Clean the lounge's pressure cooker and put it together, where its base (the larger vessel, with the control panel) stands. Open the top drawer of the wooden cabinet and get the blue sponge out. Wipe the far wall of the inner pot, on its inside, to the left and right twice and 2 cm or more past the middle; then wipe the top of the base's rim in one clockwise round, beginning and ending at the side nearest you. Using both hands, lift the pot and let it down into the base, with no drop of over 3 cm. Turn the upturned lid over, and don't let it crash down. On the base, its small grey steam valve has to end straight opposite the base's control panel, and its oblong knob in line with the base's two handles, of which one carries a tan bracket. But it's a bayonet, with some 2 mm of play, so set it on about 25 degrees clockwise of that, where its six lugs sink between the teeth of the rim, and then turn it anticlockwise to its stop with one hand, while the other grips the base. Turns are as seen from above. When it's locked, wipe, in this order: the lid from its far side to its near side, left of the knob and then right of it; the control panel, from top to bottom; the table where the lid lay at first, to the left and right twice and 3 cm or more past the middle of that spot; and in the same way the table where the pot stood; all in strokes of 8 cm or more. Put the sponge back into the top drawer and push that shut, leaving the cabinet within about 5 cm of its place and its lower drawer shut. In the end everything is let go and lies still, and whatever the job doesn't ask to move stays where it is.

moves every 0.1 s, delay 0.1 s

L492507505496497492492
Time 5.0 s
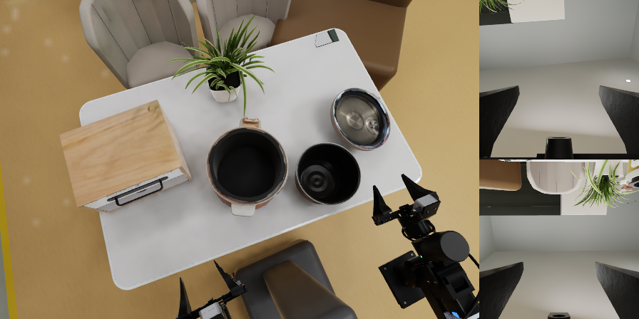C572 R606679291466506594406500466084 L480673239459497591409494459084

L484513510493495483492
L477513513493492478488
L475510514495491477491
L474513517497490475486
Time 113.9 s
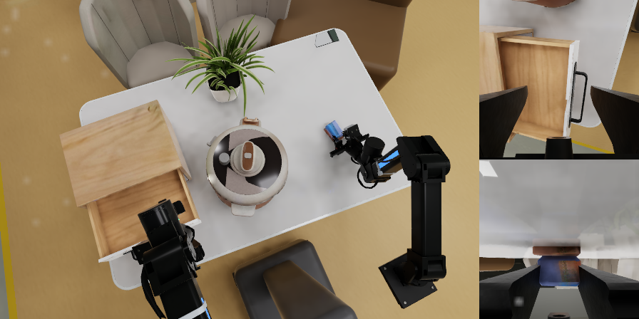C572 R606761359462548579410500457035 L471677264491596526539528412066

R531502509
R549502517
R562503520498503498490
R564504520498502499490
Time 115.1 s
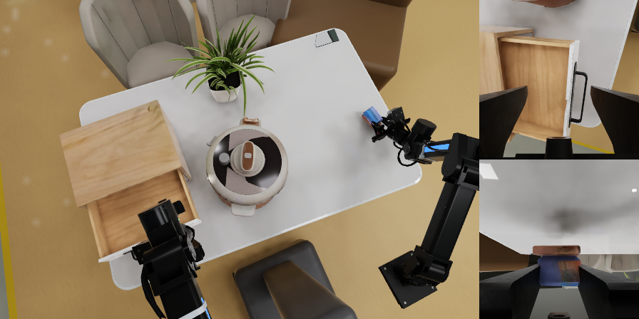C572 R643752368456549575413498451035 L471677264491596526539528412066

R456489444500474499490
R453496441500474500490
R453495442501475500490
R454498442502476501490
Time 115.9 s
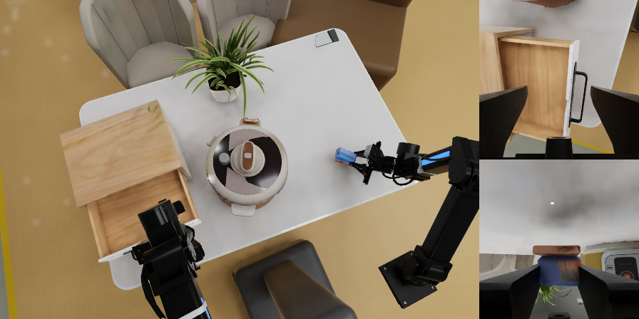C572 R609751326420549535458498409035 L471677264491596526539528412066

R473517462500485501490
R486508479500492501490
R494501490500497501490
R498498497
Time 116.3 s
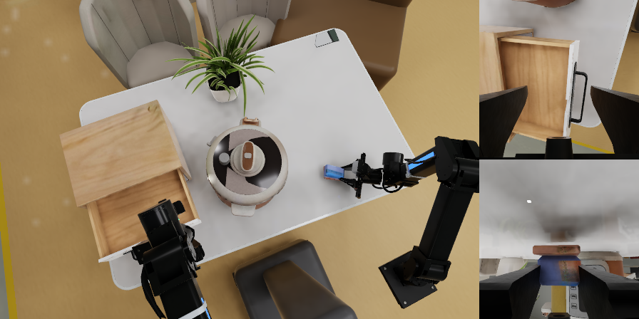C572 R600757315416549523473498404035 L471677264491596526539528412066

R499497498
R499497497
R499498497
R499498498
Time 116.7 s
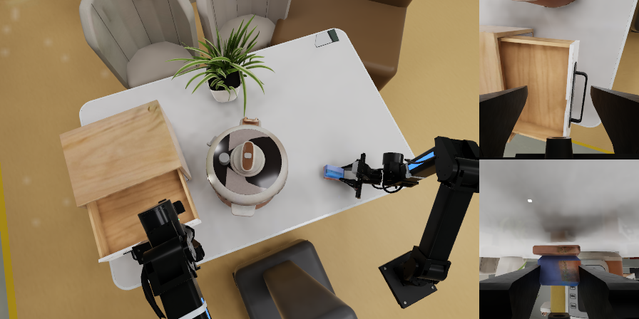C572 R600757315416549523473499404035 L471677264491596526539528412066

R499498499
hold
hold
hold
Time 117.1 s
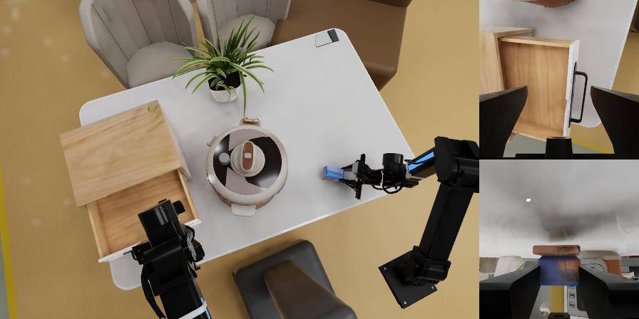C572 R600756314415548523473498404035 L471677264491596526539528412066

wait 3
R500506500
R501512499
R501517499
R501518500
R488511496
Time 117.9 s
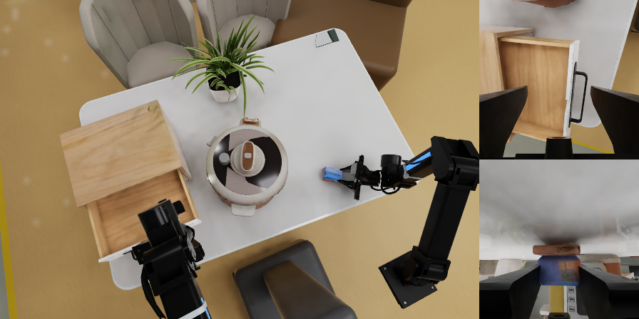C572 R600760314415548522474497404035 L471677264491596526539528412066

R475506490
R460504484
R455506483
R450506483499502498490
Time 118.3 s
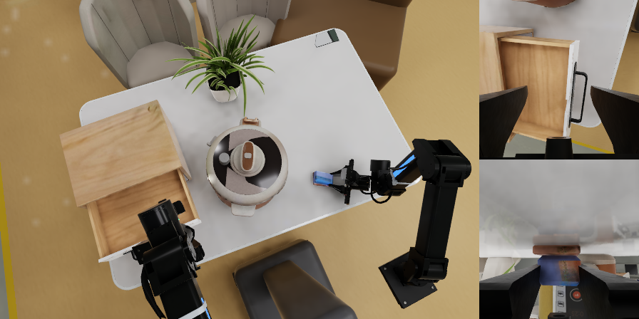C572 R588761309414546521476499403035 L471677264491596526539528412066

R448505483499503498490
R457505485499504497490
R466505489498505497490
R485506496498505498490
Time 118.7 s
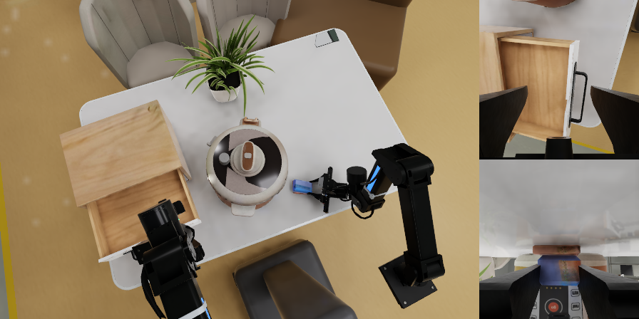C572 R568761302413546519478499402035 L471677264491596526539528412066

R497505500499504498490
R518505508499504498490
R532505515500503498490
R549505521501503498490
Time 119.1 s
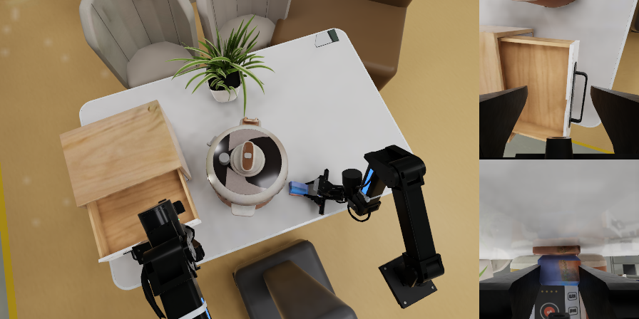C572 R567761301413546519477497403035 L471677264491596526539528412066

R559506524501502496490
R560507522500501496490
R557507519500500496490
R547507513499499497490
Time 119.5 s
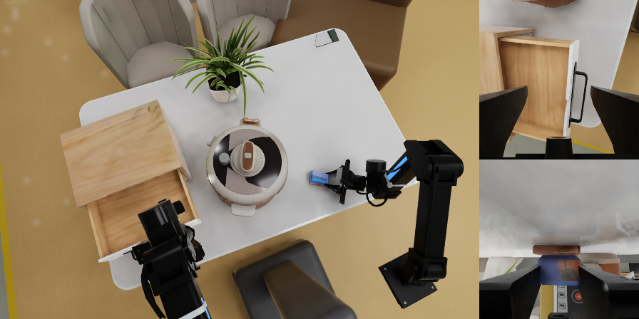C572 R589760311414545523473498404035 L471677264491596526539528412066

R541507510499500497490
R524507503499500496490
R510507499499499496490
R488506492499499497490
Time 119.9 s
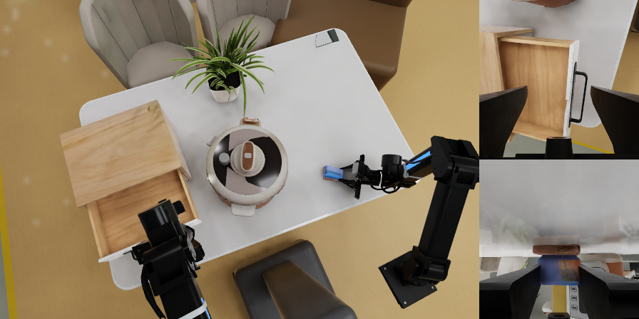C572 R601761315414545523473498404035 L471677264491596526539528412066

R474505488
R460505484
R455506484499502496490
R449506482500503496490
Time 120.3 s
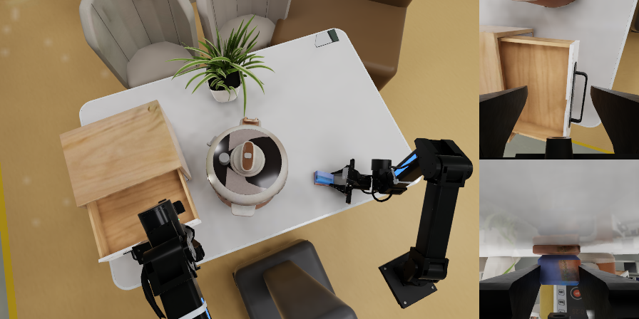C572 R589760309413545520477498403035 L471677264491596526539528412066

R446506482499504497490
R454506485499505497490
R464506489498505497490
R484506496498505498490
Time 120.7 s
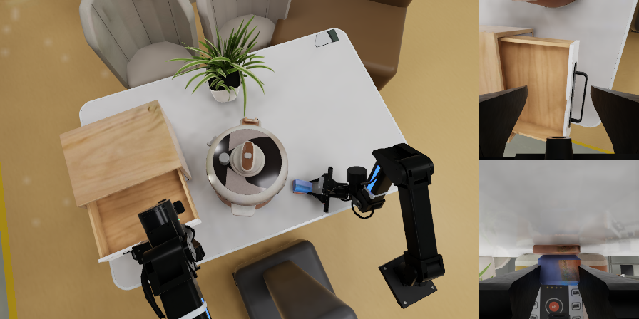C572 R568760302413546519478499402035 L471677264491596526539528412066

R498506500499504498490
R519506508499504498490
R532505514500503498490
R549505520500503497490
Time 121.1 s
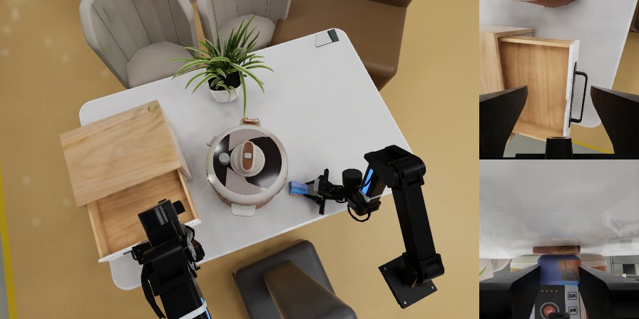C572 R567761301413546519477497403035 L471677264491596526539528412066

R559506524501502496490
R561507523500502496490
R557507519500500496490
R547507513499499497490
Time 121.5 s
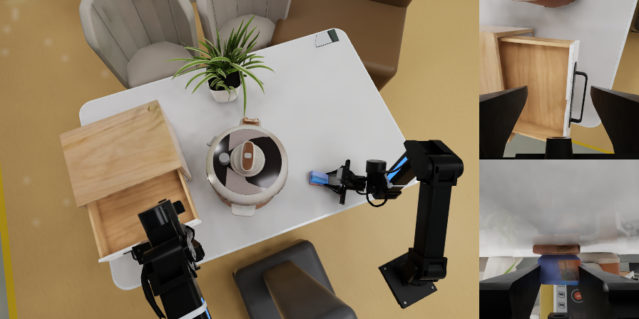C572 R589760311414545523473498404035 L471677264491596526539528412066

R541507510499499496490
R523493503499500496490
R508479498499500496490
R492462492500496499490
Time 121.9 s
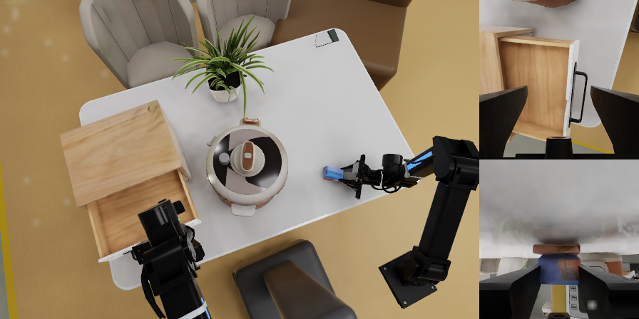C572 R601758314414546523473497404035 L471677264491596526539528412066

R485453488499494499490
R472454478498491501490
R464458471498489502490
R458462466497486503490
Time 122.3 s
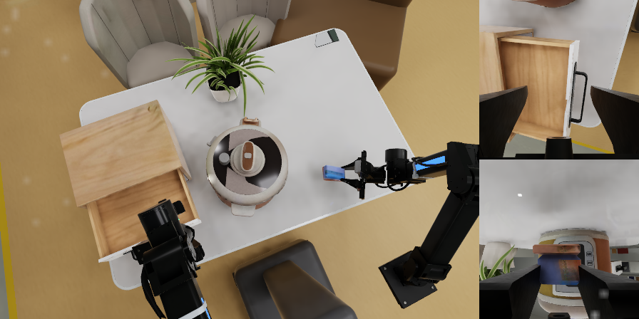C572 R593740309412546515483498402035 L471677264491596526539528412066

R457462466497485504490
R457463464497484504490
R457464464497484503490
R456465465497483503490
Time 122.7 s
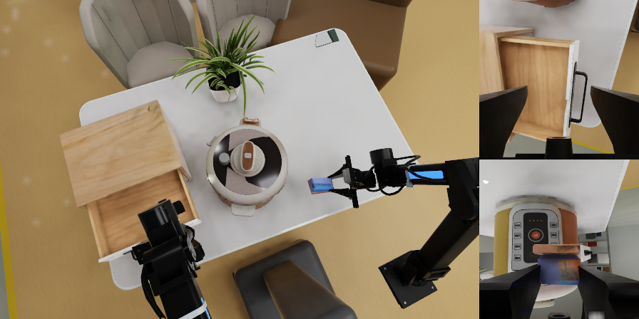C572 R575725296409542494504496400035 L471677264491596526539528412066

R455465465498483503490
R454465468499483502490
R453464472501484502490
R451465475502486501490
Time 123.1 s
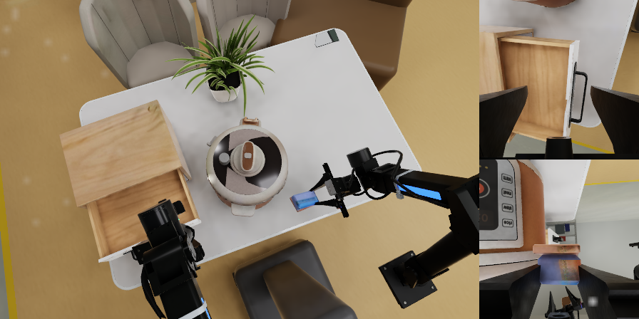C572 R557711283412538472529496404035 L471677264491596526539528412066

R449466478504487500490
R445469484506491499490
R443472489507494498490
R439476496509497498490
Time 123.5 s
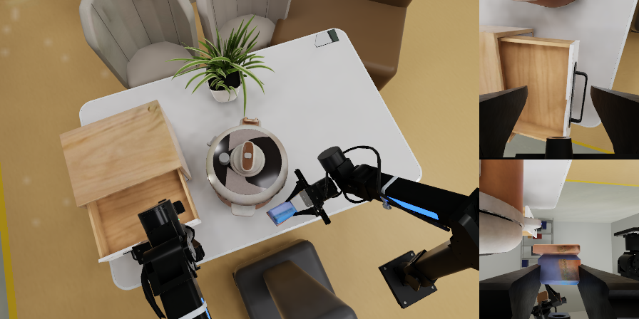C572 R536698274418538458546501411035 L471677264491596526539528412066

R436480502509500499490
R435486508508503499490 L505501508498499498500
R434487512508505501490 L510502516496499497500
R434491517505505503490 L517505524494498496500
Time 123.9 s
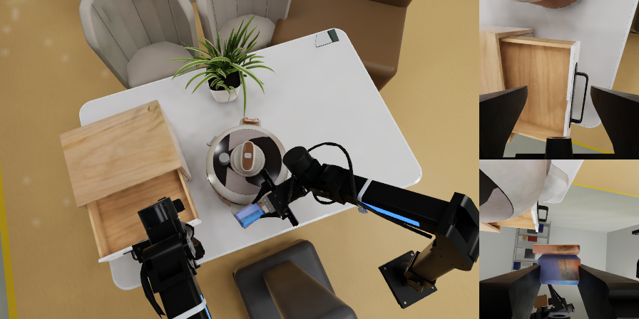C572 R512690273419543459549510413035 L472677266492596526539527412066

R434493520502505505490 L522506528492497495500
R446497520499504506490 L519505524493497496500
R456498517498503507490 L515506518494497497500
R475498512499502505490 L508504508496497499500
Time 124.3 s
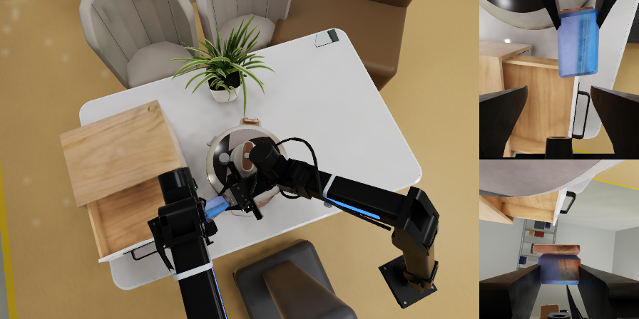C572 R490688279416539462546514412035 L480678277496598519541518411066

R489498506500502503490 L503503502497498500500
R495497503 L499501498
R496498503 L499502499
R497500503 L500503499
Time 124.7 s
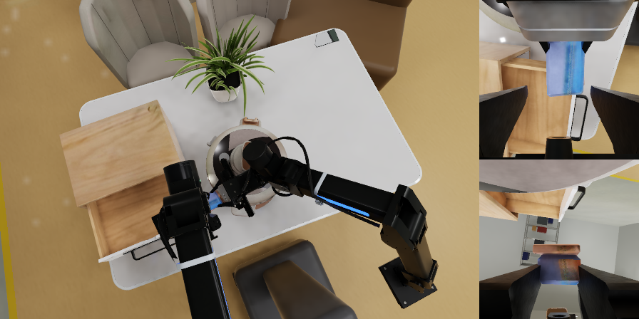C572 R486688281414536463544514411035 L481678278496599516543516411066

R497500504 L500503499
R497500503 L500502499
R498501503
R499501502
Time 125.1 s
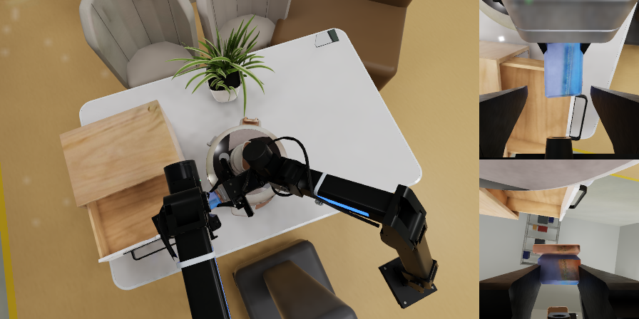C572 R485687281414535463544515411035 L481679278496599516543516411066

hold
hold
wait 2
L499511501
L498523503
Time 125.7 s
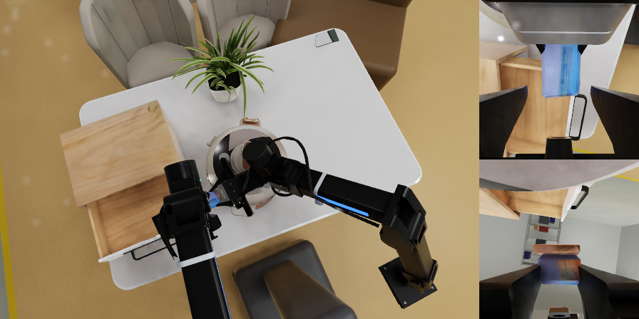C572 R485688281414535464543515411035 L481680278496599515544515411066

L498527506
L497526508
L498516506502501500460
L498505504502500500460
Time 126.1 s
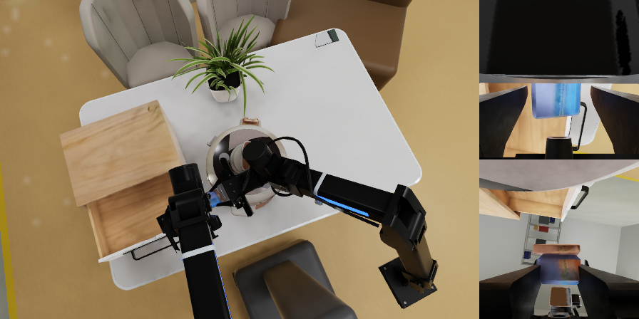C572 R485688281414535464543515411035 L481690278497599514544514411059

L499498503502500500460
L500498501501501500465
L500498501501500500465
L500498501501500500465
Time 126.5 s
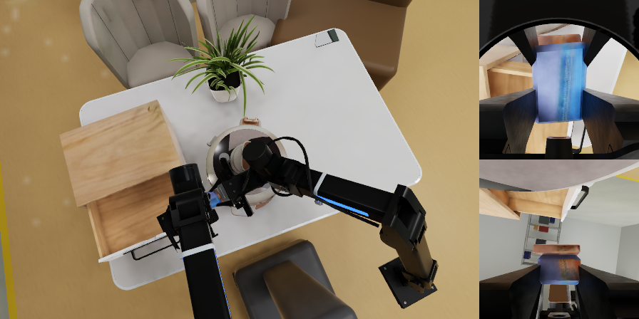C572 R485688281414535464543515411035 L481691279496599515543515411035

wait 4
R500500500500500499537
R500500500500500499537
R500500500500500500530
R499499500500499500510
